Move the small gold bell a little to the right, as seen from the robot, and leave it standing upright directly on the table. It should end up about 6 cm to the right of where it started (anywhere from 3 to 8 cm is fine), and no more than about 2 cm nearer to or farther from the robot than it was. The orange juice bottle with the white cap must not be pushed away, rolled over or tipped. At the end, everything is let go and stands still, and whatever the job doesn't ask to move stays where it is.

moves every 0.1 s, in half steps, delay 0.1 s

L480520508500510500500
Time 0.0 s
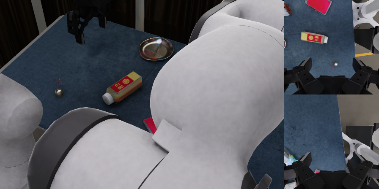C547 R569652380499600498442498419085e499567287 L464653454499600499442498418085e397567359

L459538516500520500500
L426572531500534500492
L399604540500542500492
L387626542500548500488
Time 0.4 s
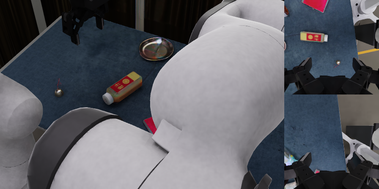C547 R569652380499600498442498419085e499567287 L458658458500600500432500427078e396567360

L386638540498552501495
L393644537499554503491
L401648535499554503495
L409654533498554505491
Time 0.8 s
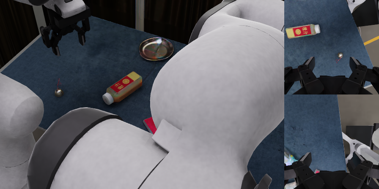C547 R569652380499600498442498419085e499567287 L443674464502600501417502444071e396565364

L415660532498554505495
L430652525496550506492
L438644520495546507500
L454620512496538509495
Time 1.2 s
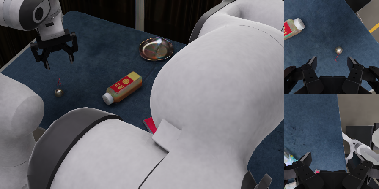C547 R569652380499600498442498419085e499567287 L432694469504600502406504467062e401561378

L469600509496530509500
L484572504496522506500
L492550502497514504500
L496530505497508504500
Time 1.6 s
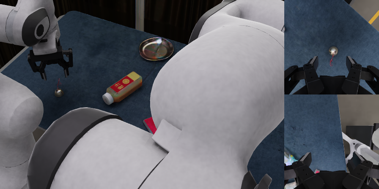C547 R569652380499600498442498419085e499567287 L427708470501600501402501483059e409560394

L497518504
L497512504
L497510504
L497512504
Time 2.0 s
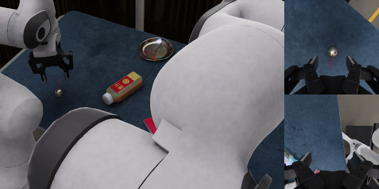C547 R569652380499600498442498419085e499567287 L427708470501600501401501484059e410560396

L499512503
L499512503
L499510503
L498508501
L498504501
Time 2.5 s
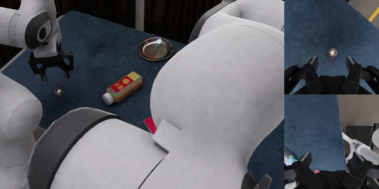C547 R569652380499600498442498419085e499567287 L427710470500600500401500484059e411560398

hold
hold
L502496499
L502496499
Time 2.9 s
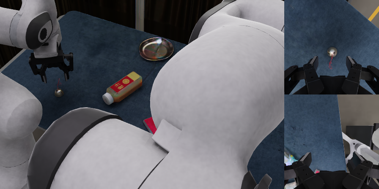C547 R569652380499600498442498419085e499567287 L427710471499600500401499484059e412560399

L502496499
L502496499
L502496499
L502496499
L502496499
L499520503
L498538505
L496548505
L493560499
L489562497496502506500
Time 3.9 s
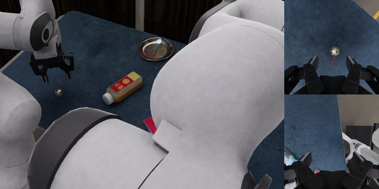C547 R569652380499600498442498419085e499567287 L428713472503600501401503484059e415561402

L489556497497502508500
L493548499497502508500
L496538502498502505500
L500532504
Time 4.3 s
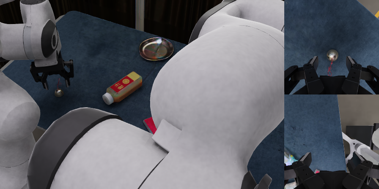C547 R569652380499600498442498419085e499567287 L427719471502600500401502484059e422563410

L497530504
L493532504
L493526504
L492526502
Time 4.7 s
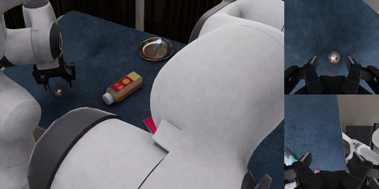C547 R569652380499600498442498419085e499567287 L428722471502600501401502484059e426564413

L495524503
L495520503
L495516503
L495514503
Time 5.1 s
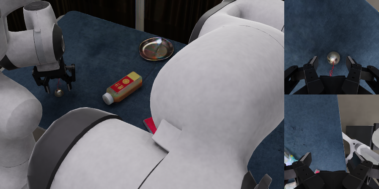C547 R569652380499600498442498419085e499567287 L427723471502600500401502485059e427565415

L495512503
L496512502
L496512502
L496510502
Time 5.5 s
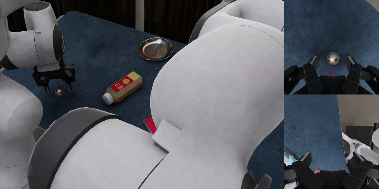C547 R569652380499600498442498419085e499567287 L427724471501600500401501485059e428565416

L498506501
hold
hold
L502496499
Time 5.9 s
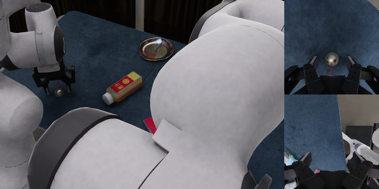C547 R569652380499600498442498419085e499567287 L426725471500600499401500485059e429566418

L502496499
L502496499
L502496499
L502496499
L502496499
L502496499
L502496499
L502496499500500500460
L502496499500500500460
L502496499500500500460
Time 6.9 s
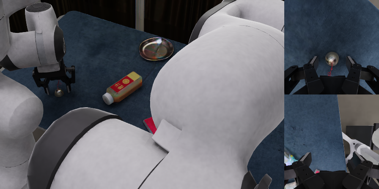C547 R569652380499600498442498419085e499567287 L426725471500600499401500485044e429566418

L502496499500500500460
L502496499500500500470
L502496499500500500473
L502496499500498500473
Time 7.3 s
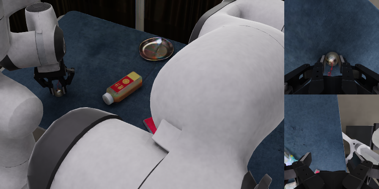C547 R569652380499600498442498419085e499567287 L426725471500600500401500485027e429566418

L502498499500498500473
hold
hold
L500500496
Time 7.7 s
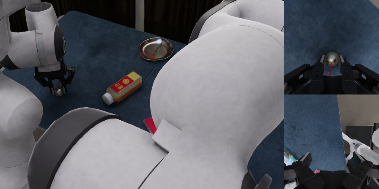C547 R569652380499600498442498419085e499567287 L427725472500600500401500484027e429566417

L500500496
L500486496
L502474495
L518466486
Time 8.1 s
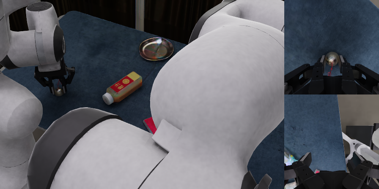C547 R569652380499600498442498419085e499567287 L426724472499600500401499484027e428566417

L536462477
L554472466
L559484461
L548494466
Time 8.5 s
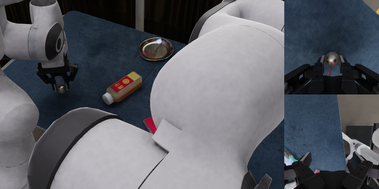C547 R569652380499600498442498419085e499567287 L431720470499600500401499484027e425563411

L536506473
L528514481
L526516485
L523518488
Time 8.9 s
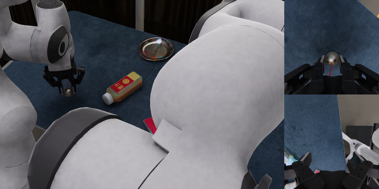C547 R569652380499600498442498419085e499567287 L437720466500600499401500484027e424562409

L516524492
L509528495
L502532499
L494532501502504504490
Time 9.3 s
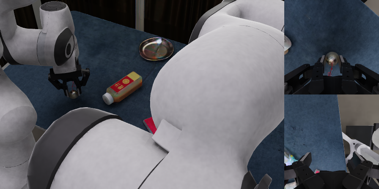C547 R569652380499600498442498419085e499567287 L441720464502600499402502483027e426563408

L487534505501504506490
L483532506501504506490
L484528508
L487524509
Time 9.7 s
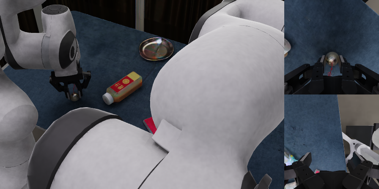C547 R569652380499600498442498419085e499567287 L441722463502600499401502484027e428563410

L489522510
L489520510
L489520510
L491516509
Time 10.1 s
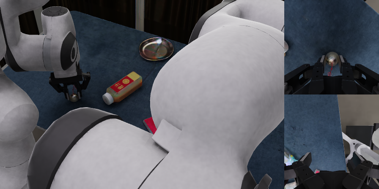C547 R569652380499600498442498419085e499567287 L441723464501600500401501484027e430564411

L495512507
L498506505
L502500504
hold
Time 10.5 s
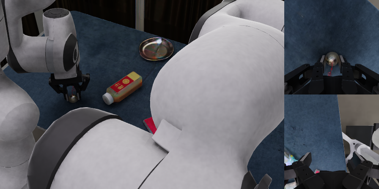C547 R569652380499600498442498419085e499567287 L440725465500600500401500485027e432565414

hold
hold
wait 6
L501498497499498498522
L501498497499498498522
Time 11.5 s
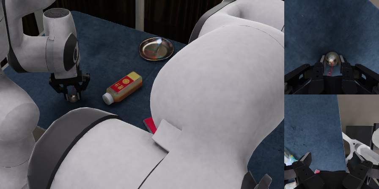C547 R569652380499600498442498419085e499567287 L440725465500600500401500485027e432565414

L501498497499500498522
L501498497500500500516
L501498497500500500505
hold
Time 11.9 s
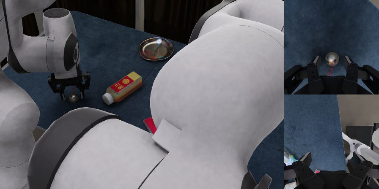C547 R569652380499600498442498419085e499567287 L440725465500600500401500484049e432565414

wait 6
L501476497
L501454497
L503416496
L510384493501498493500
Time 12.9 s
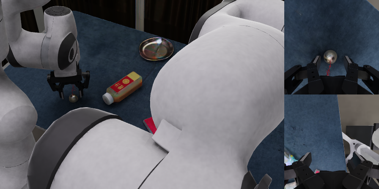C547 R569652380499600498442498419085e499567287 L438724466496600499401496486049e429564412

L514378488502496490500e330468360
L512380489503496487500
L508406489503498489500
L503434489504498491500
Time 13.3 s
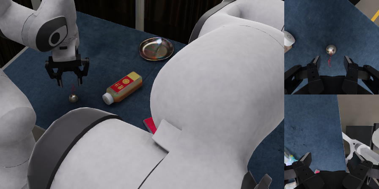C547 R569652380499600498442498419085e499567287 L439709466497600498401497485049e412560399

L503464489
L502484490
L501494493
L497496495
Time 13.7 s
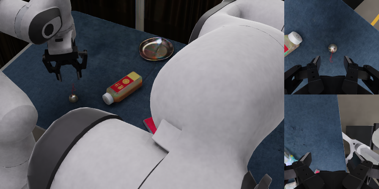C547 R569652380499600498442498419085e499567287 L440703465501600499401501484049e403560390

L498494496
L497494499
L497494499
L499494498
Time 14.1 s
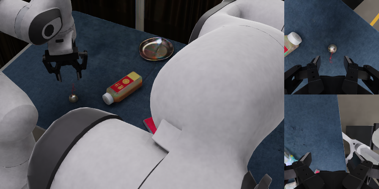C547 R569652380499600498442498419085e499567287 L440703465500600499401500484049e404560390

L499496498
L501496497
hold
hold
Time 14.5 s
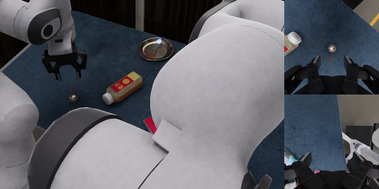C547 R569652380499600498442498419085e499567287 L440703465500600500401500484049e403560389

hold
hold
hold
hold
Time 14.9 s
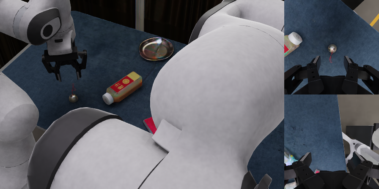C547 R569652380499600498442498419085e499567287 L440702464501600500401501484049e403560388

hold
hold
hold
hold
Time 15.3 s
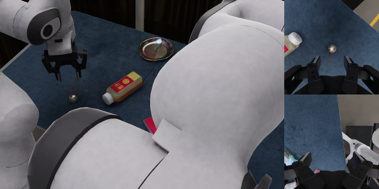C547 R569652380499600498442498419085e499567287 L440702464501600500401501484049e403560388

hold
hold
hold
hold
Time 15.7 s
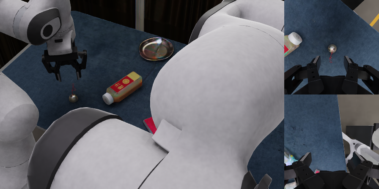C547 R569652380499600498442498419085e499567287 L440702464501600500401501484049e403560388

hold
hold
hold
hold
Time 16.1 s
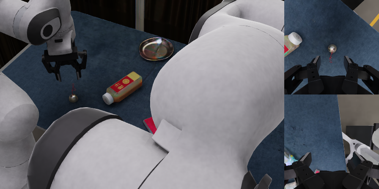C547 R569652380499600498442498419085e499567287 L440702464501600500401501484049e403560388

done
